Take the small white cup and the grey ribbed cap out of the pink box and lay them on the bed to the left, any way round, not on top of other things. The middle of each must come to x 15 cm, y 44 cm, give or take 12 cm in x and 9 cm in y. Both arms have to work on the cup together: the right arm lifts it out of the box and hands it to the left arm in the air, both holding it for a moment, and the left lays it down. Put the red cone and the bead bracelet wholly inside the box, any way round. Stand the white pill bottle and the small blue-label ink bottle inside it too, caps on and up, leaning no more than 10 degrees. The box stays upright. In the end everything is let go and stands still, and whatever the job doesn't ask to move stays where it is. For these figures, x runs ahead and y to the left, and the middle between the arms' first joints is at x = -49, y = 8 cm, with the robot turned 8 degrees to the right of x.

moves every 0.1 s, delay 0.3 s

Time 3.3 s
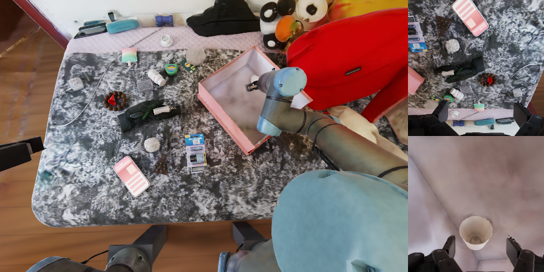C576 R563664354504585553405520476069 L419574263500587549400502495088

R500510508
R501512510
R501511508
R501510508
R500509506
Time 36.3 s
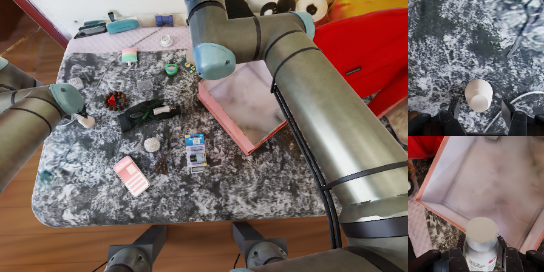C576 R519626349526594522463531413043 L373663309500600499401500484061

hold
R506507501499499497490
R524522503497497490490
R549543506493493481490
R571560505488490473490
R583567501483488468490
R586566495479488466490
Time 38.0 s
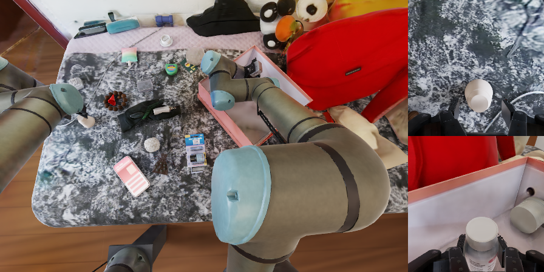C576 R572665346582557503504500400043 L373663309500600499401500484061

R500510500
R500512500
R500509499
R500506499500500500519
R500505500500500500519
R500504500499500500518
R500503500499500500512
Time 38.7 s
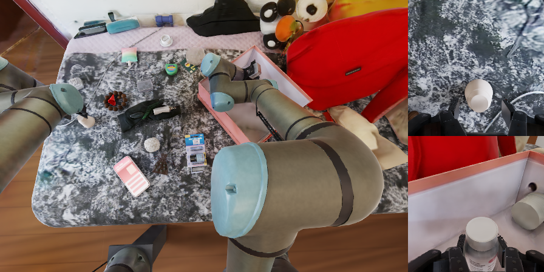C576 R572667346582557504504500400043 L373663309500600499401500484061

hold
hold
R500495500
R500489500
R500483500
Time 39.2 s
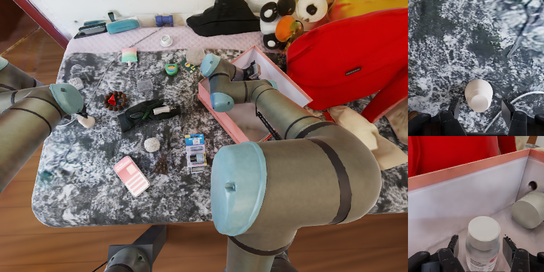C576 R572668346582557503504500400061 L373663309500600499401500484061

R500481501
R500482501
R500482500
R500484500
R500489500
R500495501
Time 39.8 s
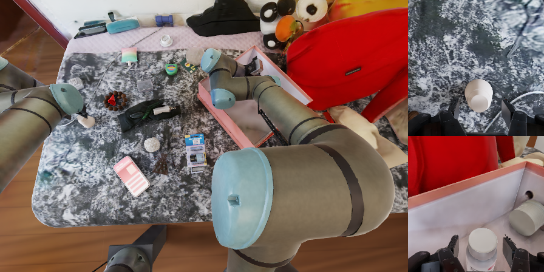C576 R572662346582557503504499400061 L373663309500600499401500484061

hold
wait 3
R508489497501502503500
R525462485503508510500
R545427466505516518500
R554402443507522524500
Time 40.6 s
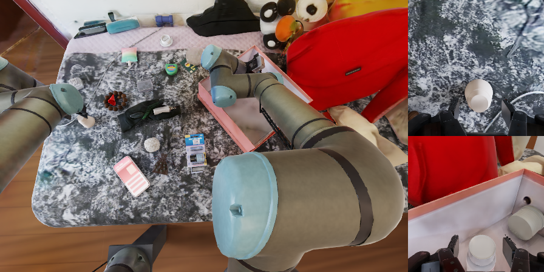C576 R572658346582557503504500400061 L373663309500600499401500484061

R549396428508524525500
R534410426508522523500
R518439444506516515500
R507473472503507507500
R501495492
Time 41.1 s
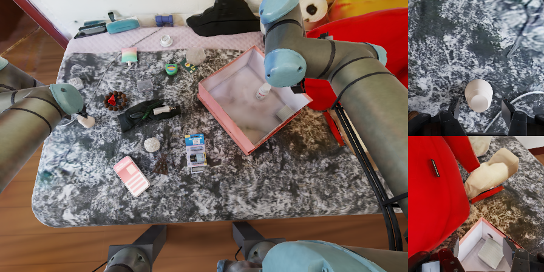C576 R591623326560580489476505403061 L373663309500600499401500484061

hold
hold
hold
hold
R505500496501502502500
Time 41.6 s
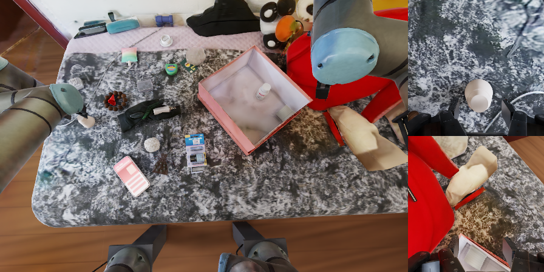C576 R594612316551585487466506406061 L373663309500600499401500484061

R518500483502507507500
R535500466504513515500
R545500451507518521500
R547497444510521523500
R541494445513522522500
R534491451514521520500
R524492462513517516500
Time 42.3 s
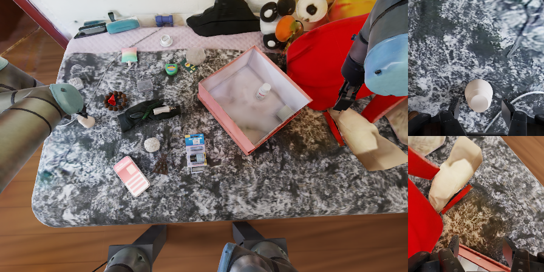C576 R606612303531594486450504413061 L373663309500600499401500484061

R515493476509511510500
R506497490504504504500
R501499498
R500501500
hold
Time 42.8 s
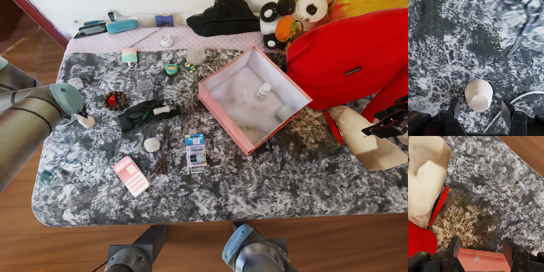C576 R619609286504600499429502430061 L373663309500600499401500484061

hold
L512493507499501503500
L534478518497501508500
L544471523497502511500
L529479515499501507500
L509493505
hold
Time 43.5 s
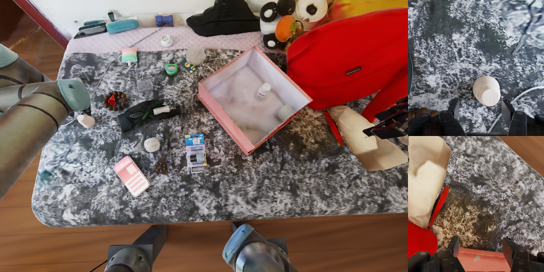C576 R619609286504600499429502430061 L380659313494600497401494486061

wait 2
L514508522499500504500
L546525562498502512500
L563534578498503515500
L544524550499502510500
L513509514499500503500
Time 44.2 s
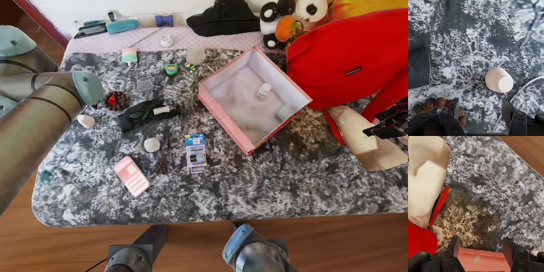C576 R619609286504600499429502430061 L388657320487599496402487486061

hold
hold
hold
hold
L499507500500501500474
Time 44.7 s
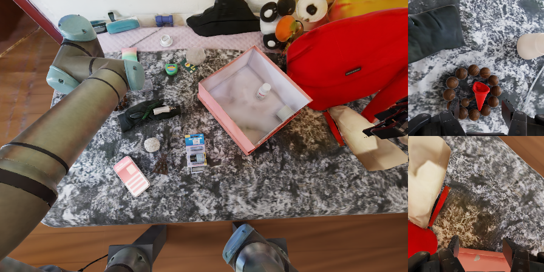C576 R619609286504600499429502430061 L401664336477597495404476489061

L497512499500502500474
L496517499500502500475
L495517499500501500490
L496516499500501501500
L496514499
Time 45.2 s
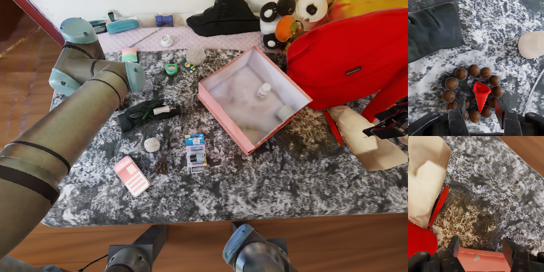C576 R619609286504600499429502430061 L400667336477597495403476490039

L497513499500502500500
L498509500
L498507499
L498506499
L499506499500500500466
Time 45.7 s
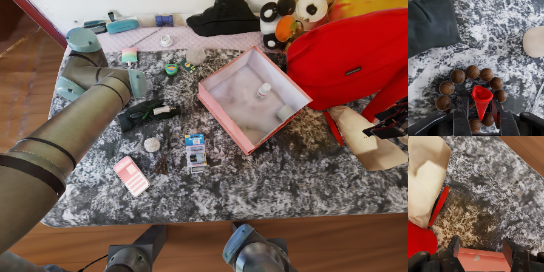C576 R619609286504600499429502430061 L399673336476597496403476492035

L499505499500500500466
L500503499500500500467
L500502500500500500476
L500502499499500501476
L500502499499500501476
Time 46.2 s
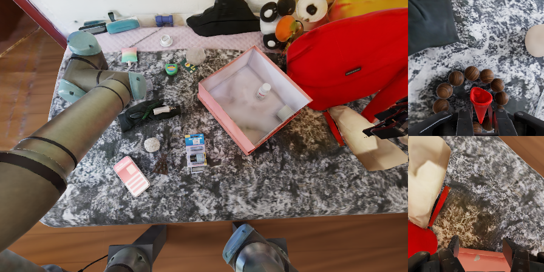C576 R619609286504600499429502430061 L398675336476597496403476492024

L500495499
L501490499
L502484500
L502481501
L502481501
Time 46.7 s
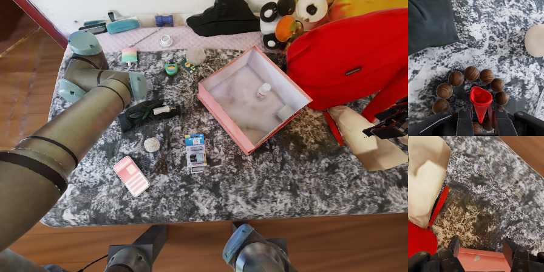C576 R619609286504600499429502430061 L398675336476597495403475492024

L502487501
L501493501
L501498501
hold
hold
